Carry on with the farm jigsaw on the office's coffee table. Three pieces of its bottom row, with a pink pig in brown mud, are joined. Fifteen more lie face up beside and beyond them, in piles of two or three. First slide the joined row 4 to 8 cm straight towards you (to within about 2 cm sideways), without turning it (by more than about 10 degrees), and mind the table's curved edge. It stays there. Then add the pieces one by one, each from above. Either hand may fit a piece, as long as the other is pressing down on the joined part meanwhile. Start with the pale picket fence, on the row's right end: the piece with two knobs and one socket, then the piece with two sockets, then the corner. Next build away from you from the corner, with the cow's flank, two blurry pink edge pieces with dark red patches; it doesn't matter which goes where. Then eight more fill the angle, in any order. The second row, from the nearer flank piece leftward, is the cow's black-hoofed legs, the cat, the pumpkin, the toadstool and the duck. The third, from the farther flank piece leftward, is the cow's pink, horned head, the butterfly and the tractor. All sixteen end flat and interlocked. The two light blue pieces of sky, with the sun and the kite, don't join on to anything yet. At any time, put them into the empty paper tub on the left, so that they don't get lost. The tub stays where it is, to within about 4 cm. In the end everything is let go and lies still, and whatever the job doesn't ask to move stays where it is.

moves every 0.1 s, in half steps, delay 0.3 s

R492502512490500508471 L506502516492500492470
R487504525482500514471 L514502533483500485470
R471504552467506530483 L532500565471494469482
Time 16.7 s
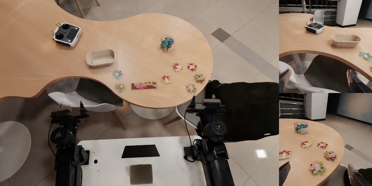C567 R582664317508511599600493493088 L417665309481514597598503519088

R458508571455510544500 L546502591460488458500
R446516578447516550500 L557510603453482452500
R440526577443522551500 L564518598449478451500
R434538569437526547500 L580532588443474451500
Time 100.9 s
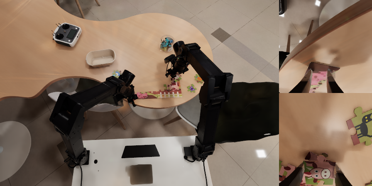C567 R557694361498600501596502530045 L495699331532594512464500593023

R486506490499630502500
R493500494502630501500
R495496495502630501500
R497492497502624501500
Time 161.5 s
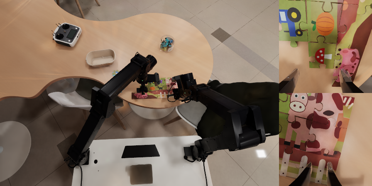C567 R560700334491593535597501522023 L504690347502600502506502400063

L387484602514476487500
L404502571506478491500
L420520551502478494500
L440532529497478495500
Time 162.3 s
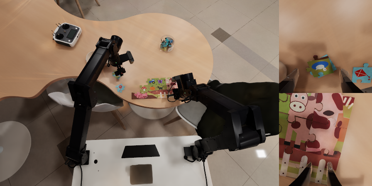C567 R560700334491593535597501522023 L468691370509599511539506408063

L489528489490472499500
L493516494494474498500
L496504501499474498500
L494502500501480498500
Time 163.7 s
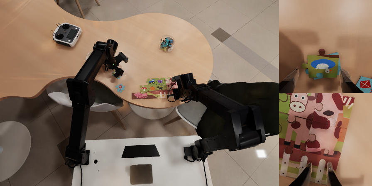C567 R560700334491593535597501522023 L464696370509599507565499424063

L497506495500498500500
L495508488
L495506488
L496500493502496501500
L496502493
L495502495
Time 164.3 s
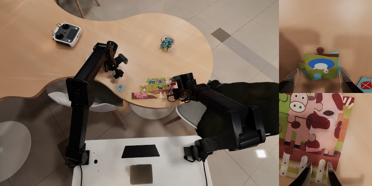C567 R560700334491593535597501522023 L463698368508599506566499425063

L496500499
L496500499
L497502497
hold
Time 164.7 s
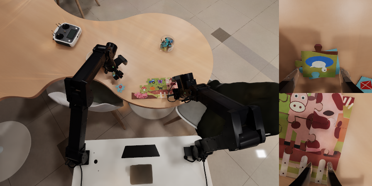C567 R560700334491593535597501522023 L462699367509599506567499426063

hold
hold
hold
hold
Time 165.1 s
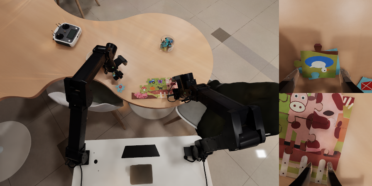C567 R560700334491593535597501522023 L462700367509599506567499426063

hold
hold
hold
L500500500500500500481
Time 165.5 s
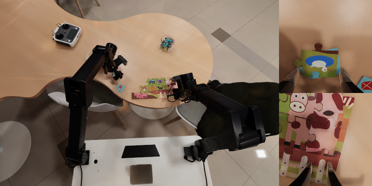C567 R560700334491593535597501522023 L462700367508599506567499426063

L500500500500500500481
L500500500500500500490
L500500500500500500495
L500500500500500500494
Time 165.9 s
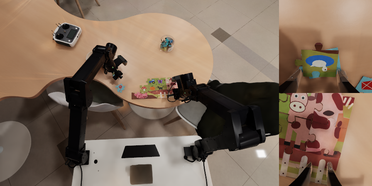C567 R560700334491593535597501522023 L462700367508599506567499426051

L500500500500500500494
L500490500500500500505
L500478500
L521472491497514503500
L542472482492530506500
L588482460487564509500
L621494435482592512500
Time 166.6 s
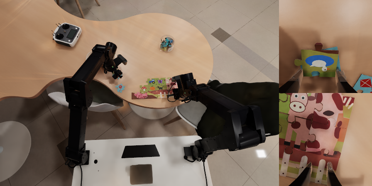C567 R560700334491593535597501522023 L462696367508599507566500425051

L616504432490608508500
L594512436497610503500
L564518455504610501500
L552512469507610498500
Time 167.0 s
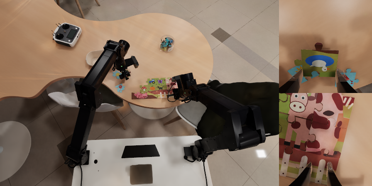C567 R560700334491593535597501522023 L483692359505600499522498402051

L539510478502610499500
L526512480495610503500
L511516482495612503500
L498520479495612503500
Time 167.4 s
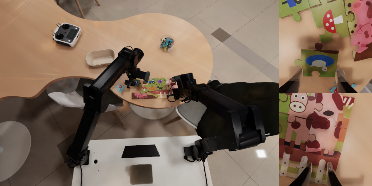C567 R560700334491593535597501522023 L494694352505600498455500410051

L496516484499608498500
L500508492501604496500
L504502495497578497500
L501506490489554501500
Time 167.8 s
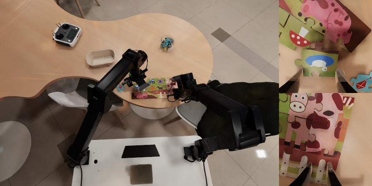C567 R560700334491593535597501522023 L495697349502600493409499458051

L497510487488528505500
L494514484488512505500
L495508488493504502500
L496508491
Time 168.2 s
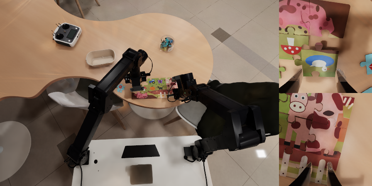C567 R560700334491593535597501522023 L496696350501600492400500493051

L498508493
L501502496
L501502496
L500504494
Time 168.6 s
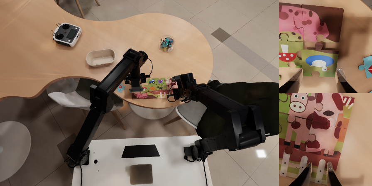C567 R560700334491593535597501522023 L495697349500600490400499495051

L499504496
L499504498
hold
hold
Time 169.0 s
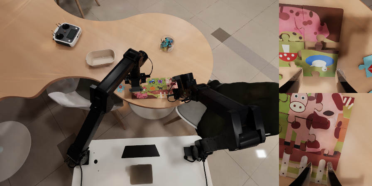C567 R560700334491593535597501522023 L495697348500599490400499495051

L499504496
L498508493
L501504496
L504496501505498497500
L504496501
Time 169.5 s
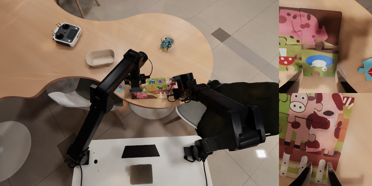C567 R560700334491593535597501522023 L494700347499599487400498495051

L503496503
L503496503
L503496503
L503496503
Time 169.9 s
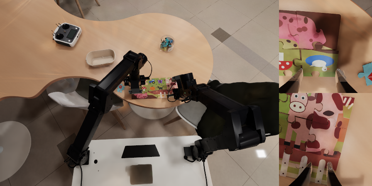C567 R560700334491593535597501522023 L494700347499599488400499495051

L503494503
L503496503
L502496501
hold
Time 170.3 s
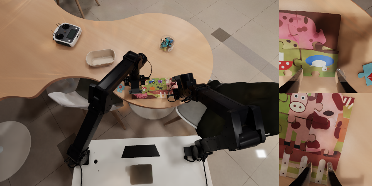C567 R560700334491593535597501522023 L494700347499599488400499495051

hold
hold
hold
L501492504
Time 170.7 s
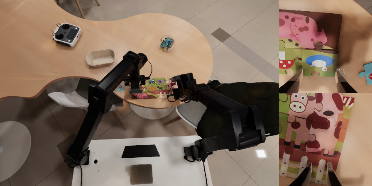C567 R560700334491593535597501522023 L495699347500599489400499495051

L504486507
L501496502498498501500
L496512493495498503500
L494516490
L498514493
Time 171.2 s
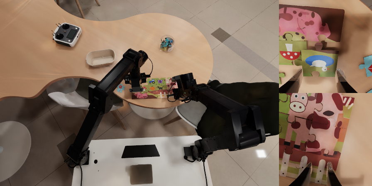C567 R560700334491593535597501522023 L495696348501600491400500494051

L501504498
L500502500
hold
hold
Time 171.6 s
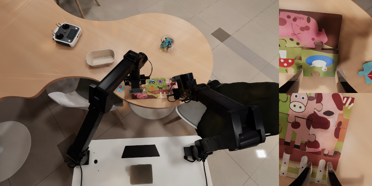C567 R560700334491593535597501522023 L495699347500599489400499494051

hold
hold
L501500498
hold
